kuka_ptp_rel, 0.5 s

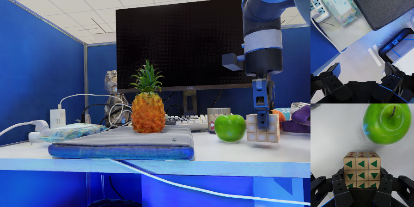R joints -193 -87 137 -140 -90 -67, 395 -261 57, 0 0 -100, 81 -59 0, 54. L joints -204 -117 113 -87 -91 18, 327 300 336, 0 -1 -100, -68 -74 1, 85. Camera -51 -16 91, 100 0 3, 0 -100 -3

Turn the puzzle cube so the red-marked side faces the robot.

R: PTP_REL {A1 -0.03, A2 -0.02, A3 -0.15, A4 0.24, A5 -0.08, A6 -50.51}
R: GRIP(15.0)
